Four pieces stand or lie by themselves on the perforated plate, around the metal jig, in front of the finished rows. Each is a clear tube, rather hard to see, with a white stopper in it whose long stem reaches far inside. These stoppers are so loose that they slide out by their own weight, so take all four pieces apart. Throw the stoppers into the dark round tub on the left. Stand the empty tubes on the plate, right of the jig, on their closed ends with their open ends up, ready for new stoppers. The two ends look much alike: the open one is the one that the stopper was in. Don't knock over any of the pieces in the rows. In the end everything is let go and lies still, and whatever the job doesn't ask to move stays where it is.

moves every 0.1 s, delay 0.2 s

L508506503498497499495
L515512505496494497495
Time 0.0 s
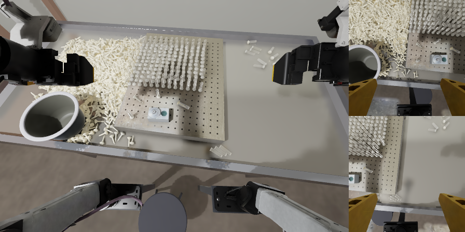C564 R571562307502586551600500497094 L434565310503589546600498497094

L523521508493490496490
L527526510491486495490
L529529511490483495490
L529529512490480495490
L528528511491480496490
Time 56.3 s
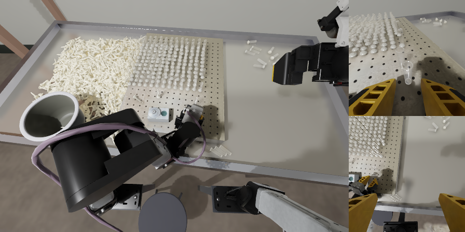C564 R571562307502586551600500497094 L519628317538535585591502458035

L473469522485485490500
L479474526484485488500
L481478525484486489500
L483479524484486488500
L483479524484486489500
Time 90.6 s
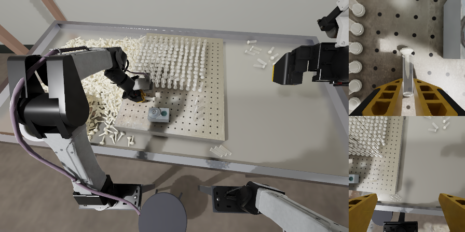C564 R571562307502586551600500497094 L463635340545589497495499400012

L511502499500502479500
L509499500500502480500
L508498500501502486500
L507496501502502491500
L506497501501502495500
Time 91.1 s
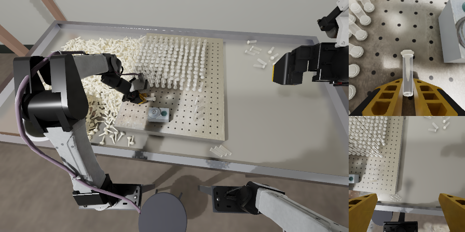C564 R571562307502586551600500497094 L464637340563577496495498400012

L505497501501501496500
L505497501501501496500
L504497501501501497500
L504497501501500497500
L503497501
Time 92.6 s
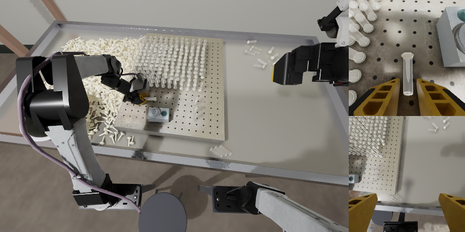C564 R571562307502586551600500497094 L466637340568573495494500400029

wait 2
L500489500
L500480500
L501473501501501508500
L501467505504501516500
L500469509506501522500
L501476508505501525500
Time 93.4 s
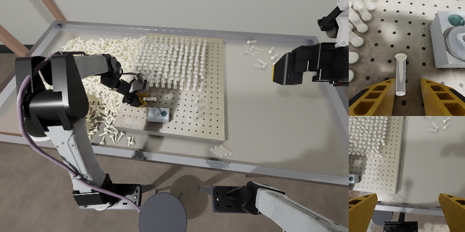C564 R571562307502586551600500497094 L466635337567574492493495400035

L499487507503500527500
L496493506502499529500
L495493507503498529500
L495491508505498529500
L494491509506498529500
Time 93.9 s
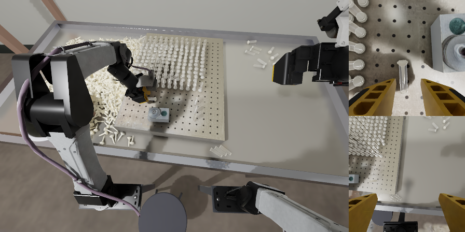C564 R571562307502586551600500497094 L469631338543590490490494401035

L494491509507498529500
L494491509508497529500
L494493509508497529500
L493494509508497529500
L492495510508497529500
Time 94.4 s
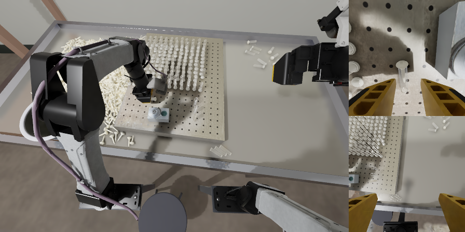C564 R571562307502586551600500497094 L471632338512599492490493401035

L491498508507497528500
L491501507507497527500
L491503506505497520500
L491502507504497513500
L491500509503497509500
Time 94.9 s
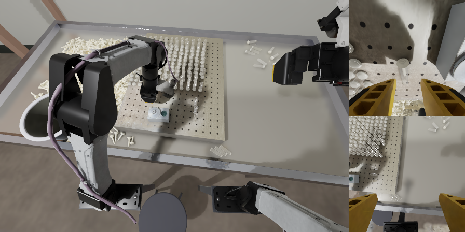C564 R571562307502586551600500497094 L472630337483599498491497400035

L494499508503498506500
L495500507502499505500
L495501506502499505500
L497501505502499504500
L498501503
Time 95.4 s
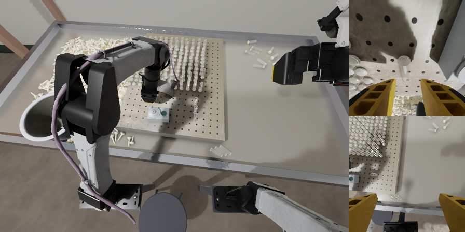C564 R571562307502586551600500497094 L470630338477597500493498400035

hold
hold
hold
hold
hold
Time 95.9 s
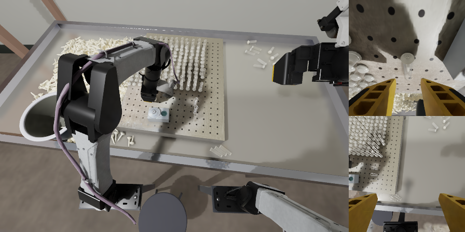C564 R571562307502586551600500497094 L469631339474597501494500400035

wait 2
L500506499
L500511498499501499500
L499513495
L498516493497501500500
L497516493497501501500
L497515493
L498515493
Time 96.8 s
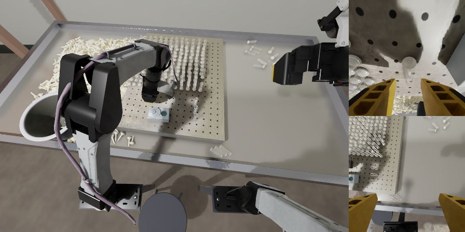C564 R571562307502586551600500497094 L470633340474597502494501400035

L498515494
L498512494
L498509494
L499505496
L499505496
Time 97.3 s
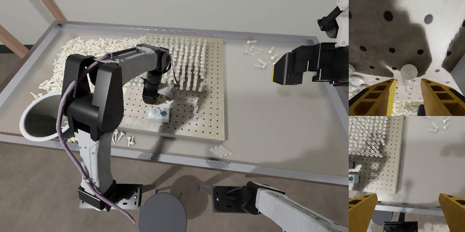C564 R571562307502586551600500497094 L470636340474597502494500400035

L499504497
L499503497
L499502498
L500502498
L499502497
L500502498
L499501498
L499502497
L500502498
L499501497
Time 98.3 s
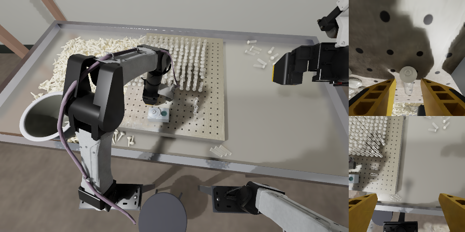C564 R571562307502586551600500497094 L470637340474596501494499400035

L500501498
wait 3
L500500499500500500474
L500500500500500500474
L500500500500500500488
hold
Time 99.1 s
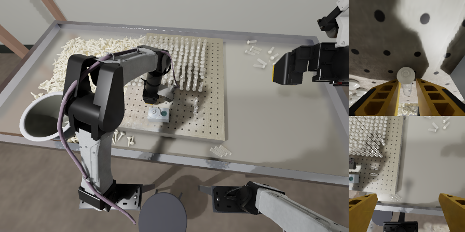C564 R571562307502586551600500497094 L469638339474596500493499400017

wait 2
L502493500500500494505
L504486500499500488500
L505479499499500480500
L508474500500500473500
L508467501500500469500
L508462504502500469500
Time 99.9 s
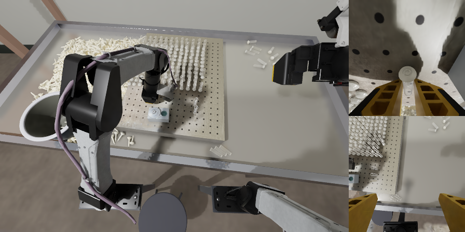C564 R571562307502586551600500497094 L470637338481598498492496400013

L507467505503501476500
L507474504504501485500
L507480502504501491500
L504481502504500494500
L502481502504500495500
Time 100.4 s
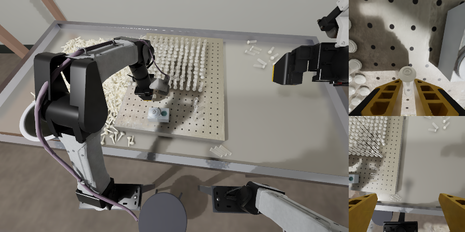C564 R571562307502586551600500497094 L471632338507600495492496400013

L501481503504499496500
L500484503503499497500
L498491503502499498500
L498496503
L499498502
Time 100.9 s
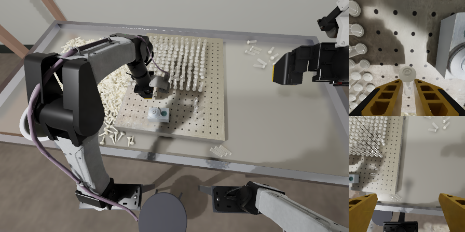C564 R571562307502586551600500497094 L472628339512599498491499400013

L500498501
L500498502
L500498502
L500498502
L500498502
L500498502
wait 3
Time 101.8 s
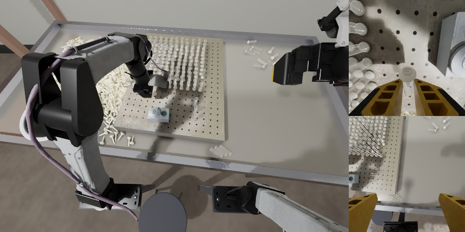C564 R571562307502586551600500497094 L472627339512599499492500400013

hold
L486496496500495501500
L472493493500490501500
L471493492500490501500
L468496489499488502500
L466499485497486502500
L462500484497485502500
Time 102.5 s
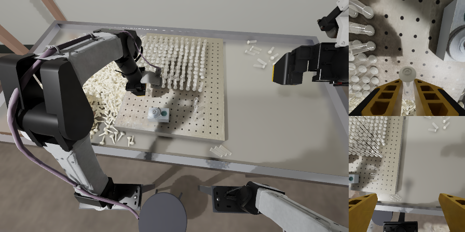C564 R571562307502586551600500497094 L464623339513599503499503400013

L459498485498484503500
L459497484499484503500
L461498483499484503500
L459499482499484503500
L459500482499484503500
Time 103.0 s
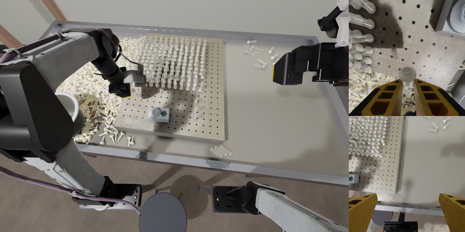C564 R571562307502586551600500497094 L449618335512599506518504402013

L460500484499485503500
L461500484499485503500
L461500484499486503500
L461501483500486504500
L461501482500486504500
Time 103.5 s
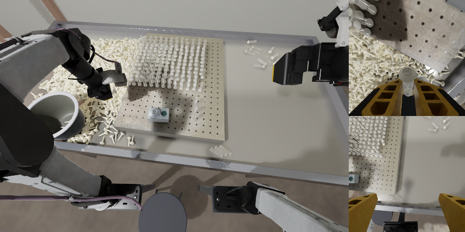C564 R571562307502586551600500497094 L432614330508599511537507407013

L461502482500486504500
L460502482500487504500
L460502482500487505500
L460502482499488505500
L461502482499489507500
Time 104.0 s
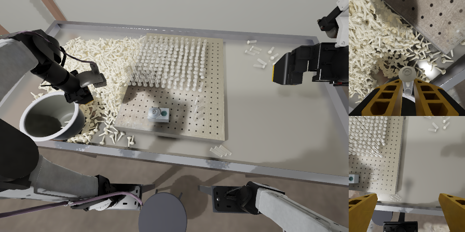C564 R571562307502586551600500497094 L415610325502599516553512416013

L461502482498490508500
L461501481497490510500
L459501480495491512500
L458500480492491517500
L456498480490491521500
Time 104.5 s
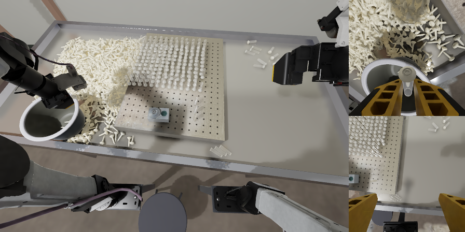C564 R571562307502586551600500497094 L399608318491598517565518426013

L460496483488492524500
L462494483487492525500
L467493486485493526500
L471493488485493526500
L477494491484494526500
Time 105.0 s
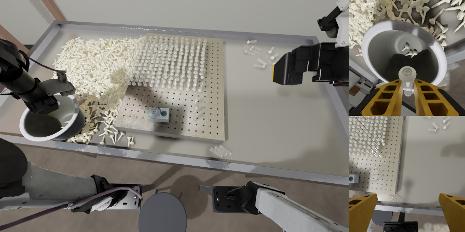C564 R571562307502586551600500497094 L386606311468595504566525429013

L481497492483494526500
L484499493482495526500
L486502492481494526500
L489503492481495525500
L491504491481495524500
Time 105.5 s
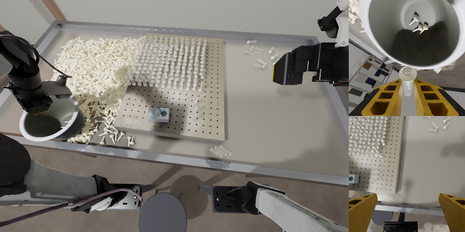C564 R571562307502586551600500497094 L379600308442580488560533427013

L494505490481496522500
L496506491482497521500
L497507494486498516500
L498508496490498511500
L507512498497499505500
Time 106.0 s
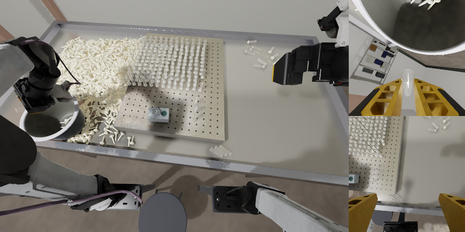C564 R571562307502586551600500497094 L377598307425561475554535424013

L517517501503500502500
L530521503509501498500
L537518504517500496500
L542515505522500495500
L544516505523499494500
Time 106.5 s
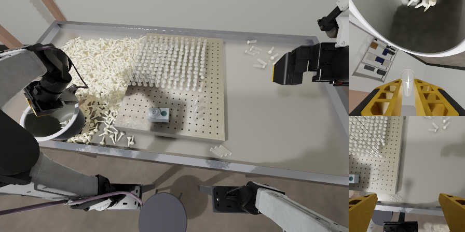C564 R571562307502586551600500497094 L382601306423560477553538424013

L545518505521500493500
L545520505519500493500
L545520504518500493500
L545519503518500492500
L545518502517500492500
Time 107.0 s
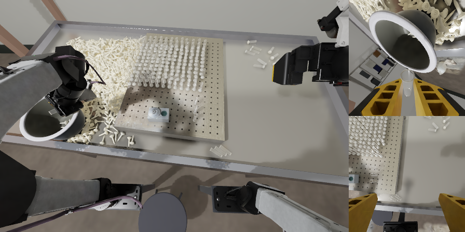C564 R571562307502586551600500497094 L400604309429570499554554435013

L546517502517500492500
L541516501515500492500
L540516501514500492500
L541516500514500491500
L544516500515501490500
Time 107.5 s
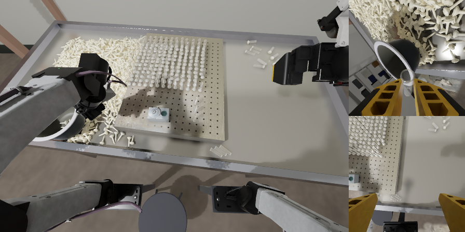C564 R571562307502586551600500497094 L418607311438576519558561446013

L544516499515501490500
L543515499514501489500
L543516498513501489500
L543515497513502488500
L543515496513502488500
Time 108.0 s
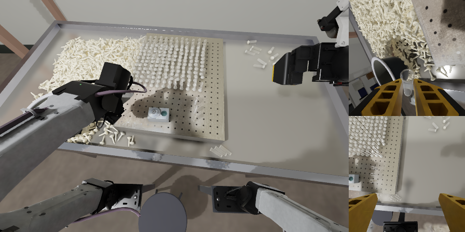C564 R571562307502586551600500497094 L436610313451577540563563455013

L542514495512502487500
L541514495511502487500
L541513494511503486500
L541513493511503486500
L541513491510504485500
